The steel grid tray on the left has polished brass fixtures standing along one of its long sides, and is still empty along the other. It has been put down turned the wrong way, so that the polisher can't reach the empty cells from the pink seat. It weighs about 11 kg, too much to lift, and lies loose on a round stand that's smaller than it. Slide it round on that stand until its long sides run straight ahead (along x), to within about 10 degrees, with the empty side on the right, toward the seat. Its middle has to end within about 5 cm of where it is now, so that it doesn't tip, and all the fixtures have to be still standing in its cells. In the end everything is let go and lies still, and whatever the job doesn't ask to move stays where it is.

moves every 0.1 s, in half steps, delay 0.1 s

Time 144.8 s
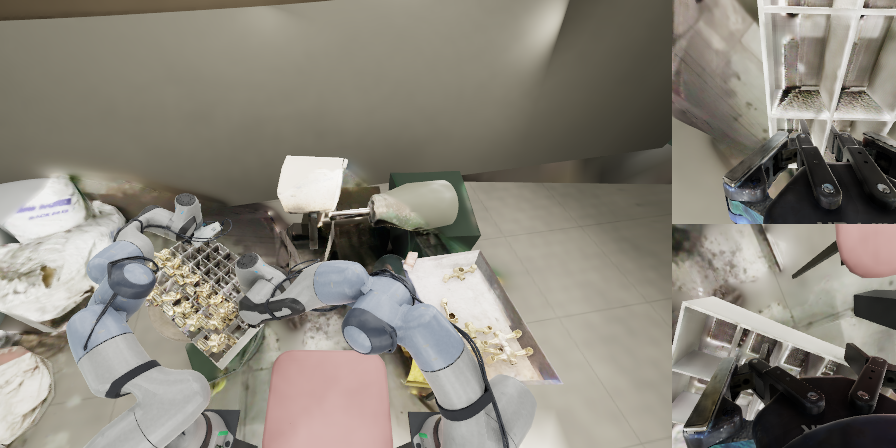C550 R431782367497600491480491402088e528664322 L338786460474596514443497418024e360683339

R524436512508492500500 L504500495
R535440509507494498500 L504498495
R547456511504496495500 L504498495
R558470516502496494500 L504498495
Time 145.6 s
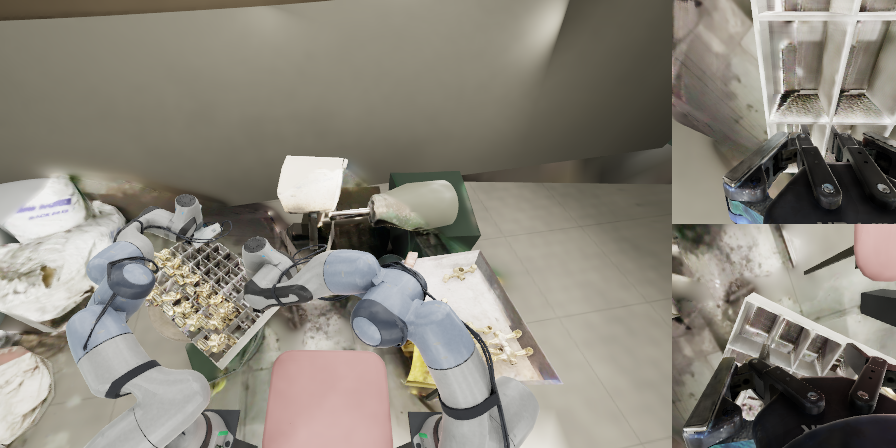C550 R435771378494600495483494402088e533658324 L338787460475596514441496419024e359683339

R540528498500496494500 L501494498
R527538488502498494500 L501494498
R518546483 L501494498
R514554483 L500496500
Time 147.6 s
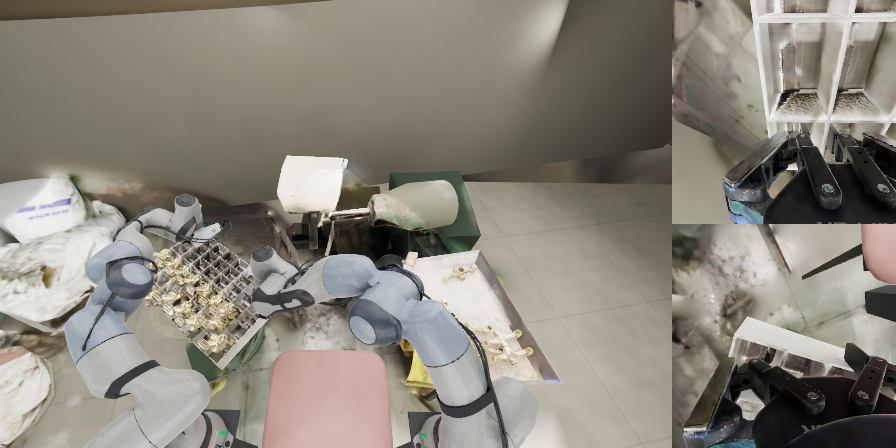C550 R439785377495600493472492404088e532663326 L338786459475596514441496419024e359682338

R498508493503512497500 L503500503
R498506493503512497500 L505500506
R497506495503510499500 L505500506
R497506495503508499500 L505500506
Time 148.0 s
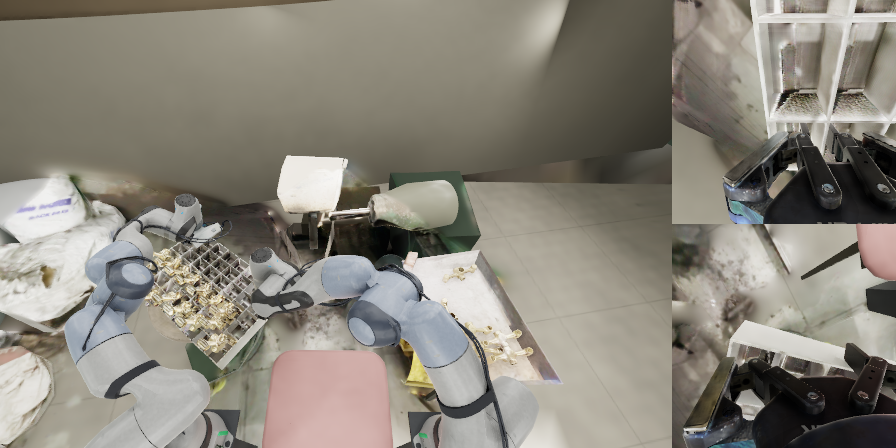C550 R439785376496600493468492405088e531663325 L338786459475596514441496419024e359682338

R497504495504506499500 L503502505
R497504495504506499500 L503502505
R495504496504506499500 L503502505
R495504496 L503502505
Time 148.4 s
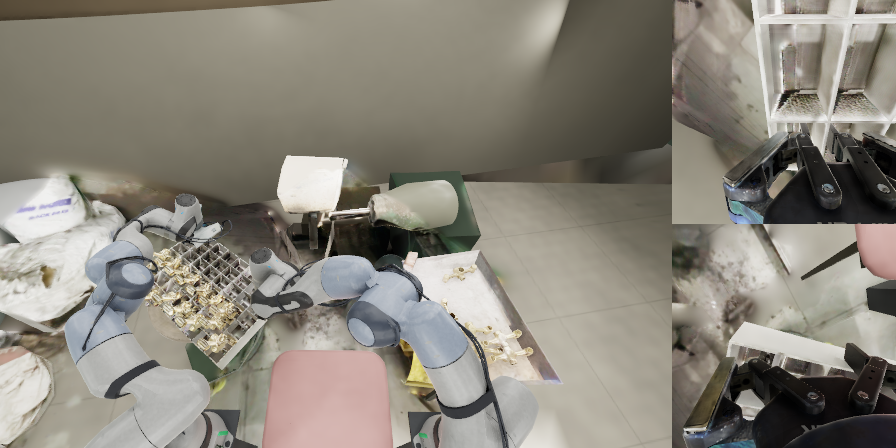C550 R439786376497600494467493406088e531663325 L339786459475596514441496419024e359682338

R495502496 L501502504
R497500497 L499502504
R497500497 L497502503
R497500497
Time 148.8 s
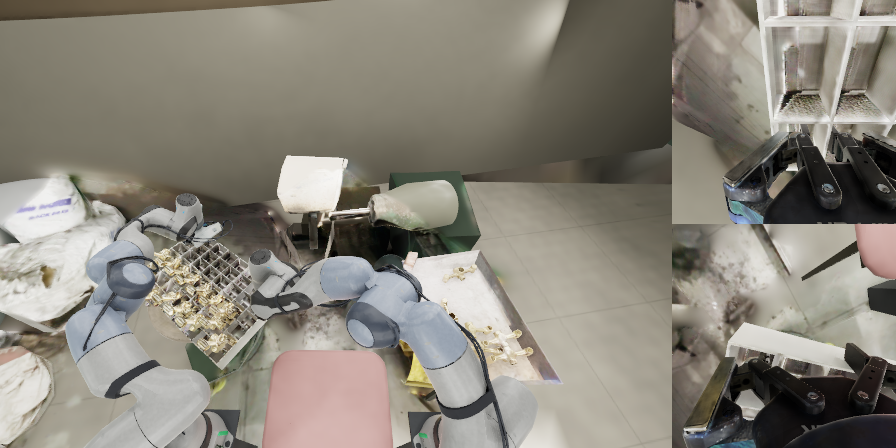C550 R439786376497600494467493406088e531664325 L339786460475596514441496419024e360682339

R497500497
R497500497
R497500497
R497500497
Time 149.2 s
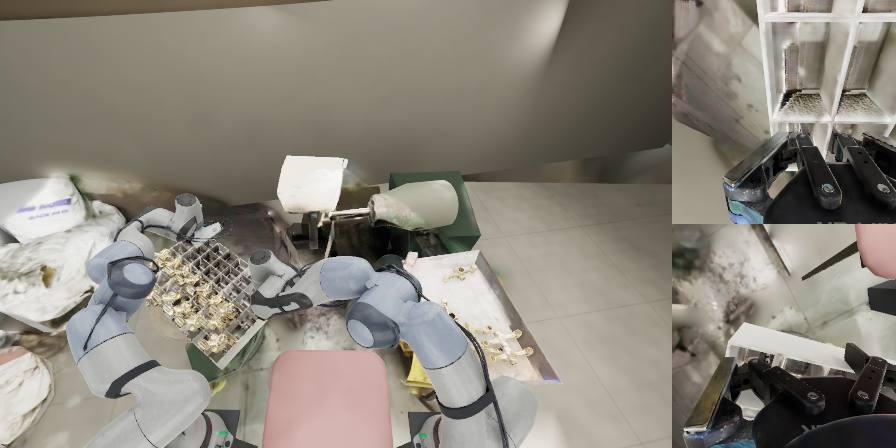C550 R439786376497600494467494406088e530664325 L339786460475596514442496419024e360683339

R497500497
R494500494502500501500 L504498501
R492500491502498501500 L505498504502502501500
R491500489 L505498504
R488500486 L507496504
R479494481503504503500 L511494512504504499500
R472488476501510504500 L517492518505504497500
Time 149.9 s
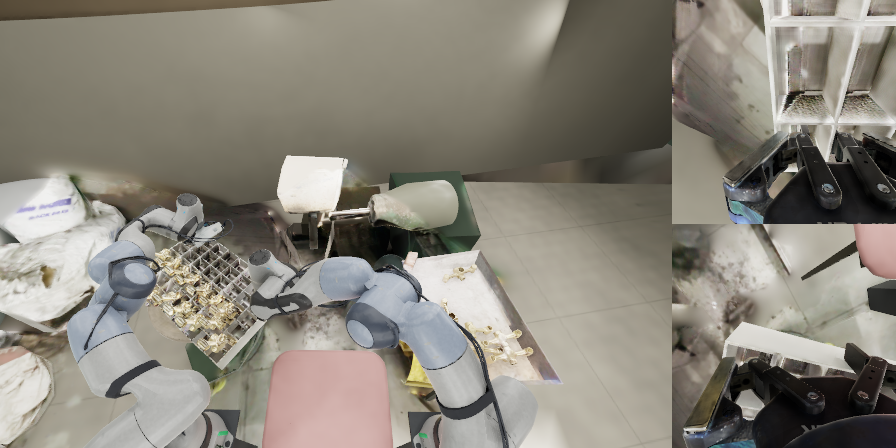C550 R439786375497600494467494406088e530664324 L339786460475596514441496419024e360683339

R467482473500516506500 L524492524508506496500
R456478465500522508500 L532490531509506497500
R450474459498526508500 L539488537512508495500
R442470450495530509500 L545488544513508493500
R439468447494532511500 L548486547514508494500
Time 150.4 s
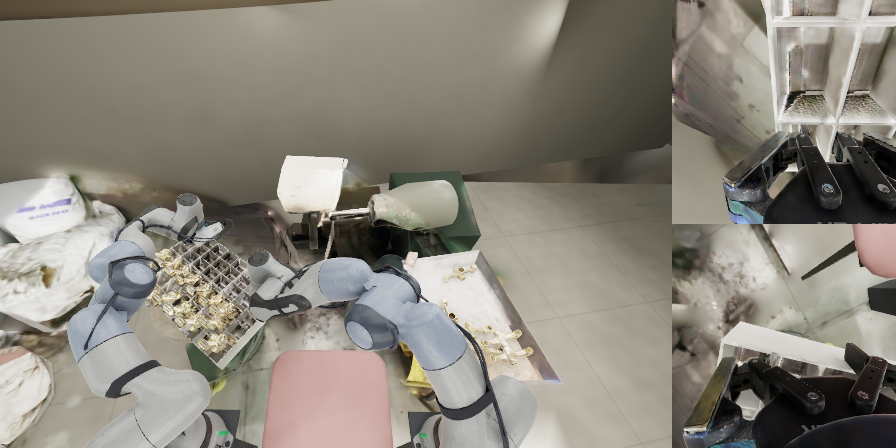C550 R438786375497600495466494406088e530663324 L340786460475596514441497419024e360683339

R436466444494534511500 L550486549514508494500
R435466442494536513500 L553486550514510494500
R435466442494536513500 L554486548514510494500
R435464442494536513500 L556488549514512494500
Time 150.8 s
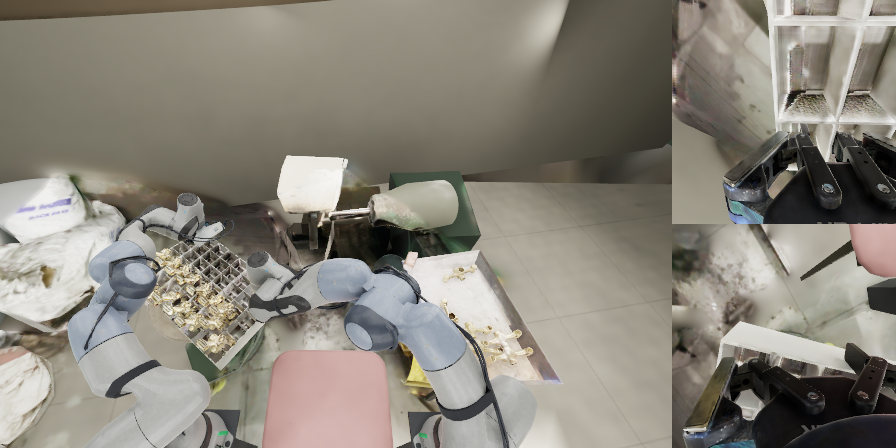C550 R438786374497600495465494406088e529663323 L340786461475596515441497419024e360683339

R435464442494536513500 L556488549514512494500
R500500500500500500500 L500500500500500500500
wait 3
R490492493499504502500 L508494509503502499500
R480484485499506504500 L514488517504504499500
R469478480498510506500 L519482525507504498500
R460470473498514508500 L525476533509506499500
R452464466497514510500 L532470539511506497500
R446460460495516509500 L536466547511508497500
R444458457495516509500 L537466549513508498500
R440456456494516511500 L539464550514508496500
R437454453494516511500 L540462552514508496500
R436454450494516511500 L543460556516508497500
R433452447494516511500 L545458558516508497500
R431450447494516513500 L546456561516508495500
R428448444494516513500 L547456563518508495500
R426446443494516513500 L549454566518510495500
R424444442494516513500 L550452566518510495500
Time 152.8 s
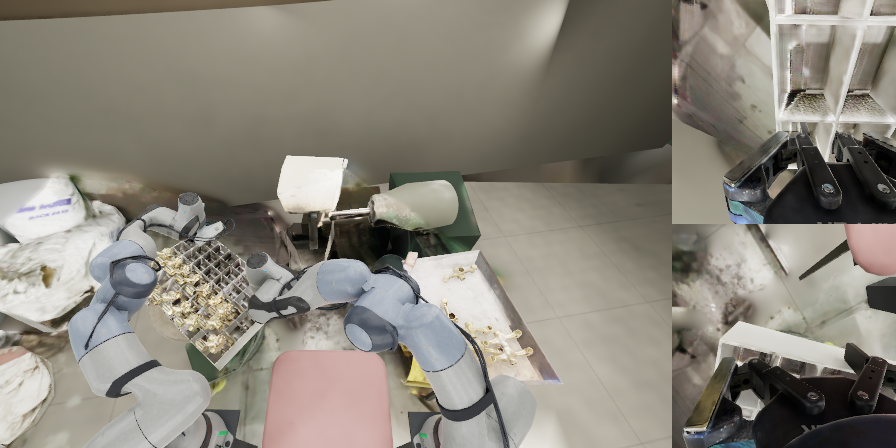C550 R437786373497600495464494407088e529663323 L341785461475596515440497420024e361683339

R424444442493516515500 L550452568518510495500
R422444442493516515500 L552452569518510495500
R422442440493516515500 L554454567518512495500
R421442437495516515500 L556454568518514495500
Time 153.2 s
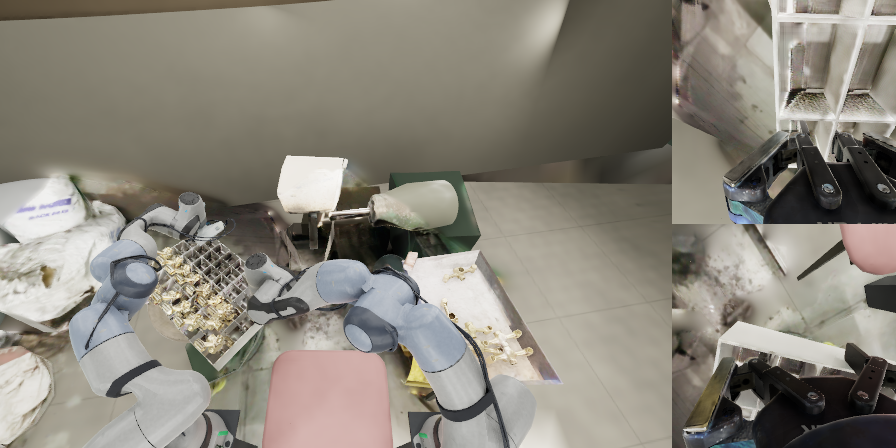C550 R437786371498600494463494407088e529663322 L342785462475596515440497420024e361683340

R421442437495518515500 L558454569518514495500
R419442437495518515500 L561456567518514495500
R419442437495518515500 L561458565518514495500
R421442439495518515500 L561460565518514495500
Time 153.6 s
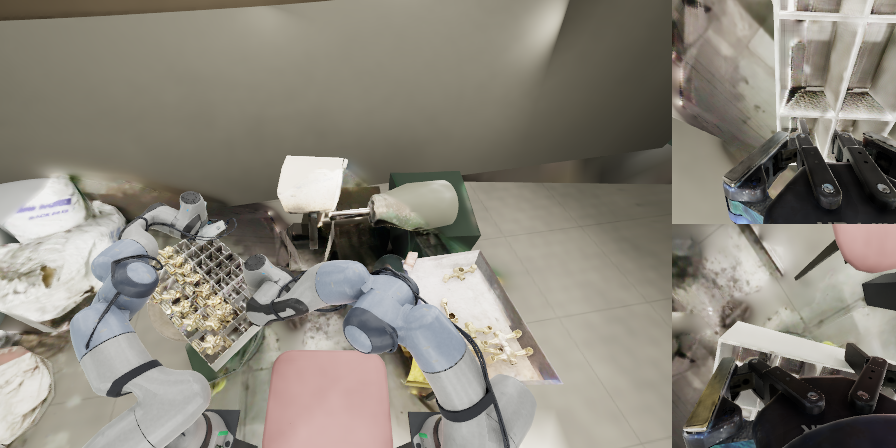C550 R436786370498600494460493408088e528662322 L343784463475596516439497421024e362683340

R421442439497516516500 L562462564518516495500
R421442439497518516500 L562462562518516495500
R421442439497518516500 L564464562518516495500
R421442439497518516500 L565464560518516495500
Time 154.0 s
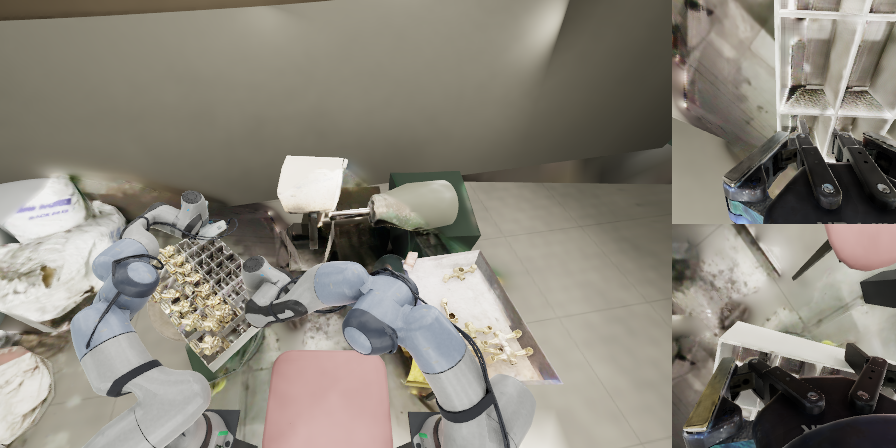C550 R435786368498600494458493409088e528662321 L345784464476596516437497423024e362683340

R421442439497516516500 L565466560516516495500
R422442440497516516500 L567468559516516495500
R422442440497516516500 L568468557516514495500
R422442440499516516500 L568468557517514493500
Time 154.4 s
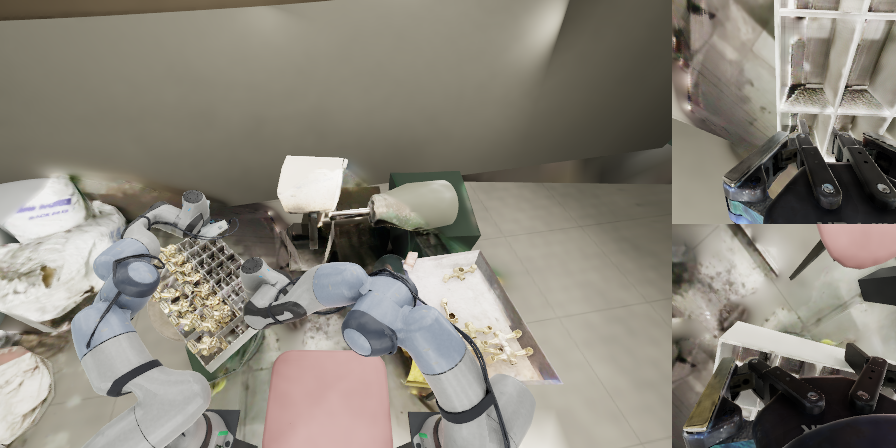C550 R435785367498600493456493411088e528662321 L346783465476596517435497424024e363683340

R421442437499516516500 L570470556517514493500
R421442437499516516500 L570470556517516493500
R500500500500500500500 L500500500500500500500
R500500500
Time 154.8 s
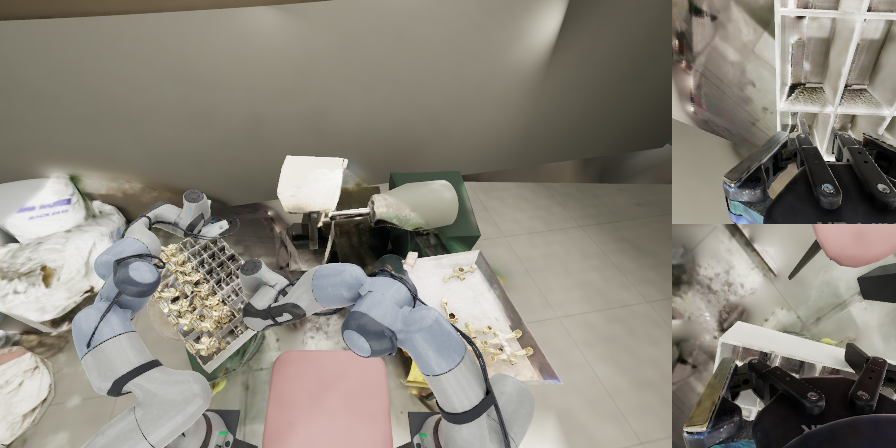C550 R434785366497600494454493411088e527661320 L348783465477596517434497425024e363683341

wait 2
L503506499500502500500
L503512497
L504518495498506499500
L506524495498508499500
R490492493501502503500 L511514504503508499500
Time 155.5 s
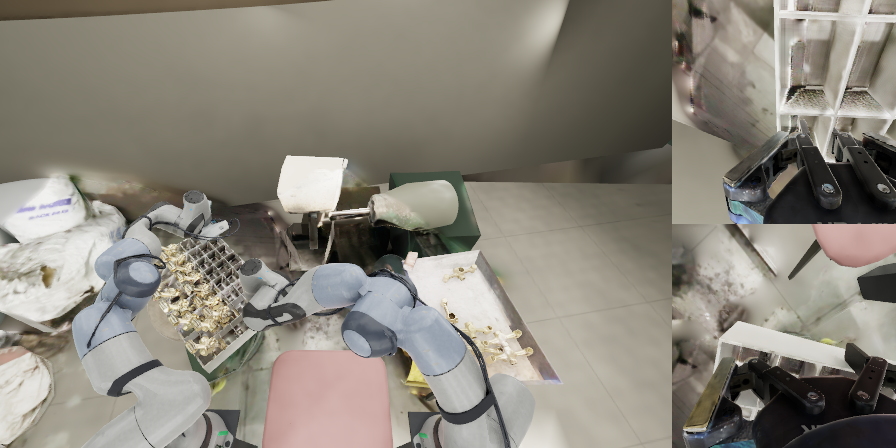C550 R434785366497600494454493411088e527661320 L348784465477596517433497425024e363683341

R480484485501506504500 L518502516504508499500
R469476478500510506500 L522490524506510500500
R459468470500512508500 L530484530509510499500
R453464464498514508500 L537480537509510497500
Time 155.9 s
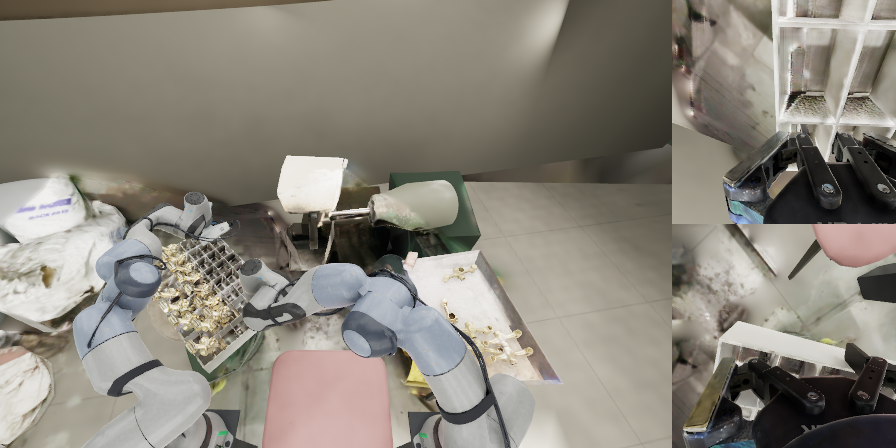C550 R434785366497600494454493411088e527661320 L348786464477596517433497426024e363684341

R444460457497516510500 L541476542511512497500
R443458455497516510500 L545476544512512495500
R440456452496516511500 L546474546514510496500
R437454449496516511500 L548472549514510496500
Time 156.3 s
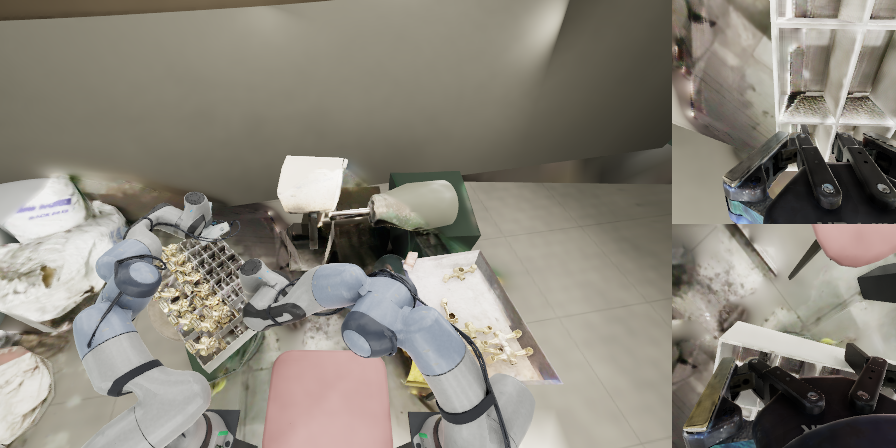C550 R434785366497600494454493411088e527661320 L348786464477596517432497426024e363684341

R435452446496516511500 L551470550514510496500
R431450445496516513500 L553470552514510494500
R428448442496516513500 L555468553516510495500
R426446441494514513500 L556468555516510495500
R425444439494514513500 L558466556516512495500
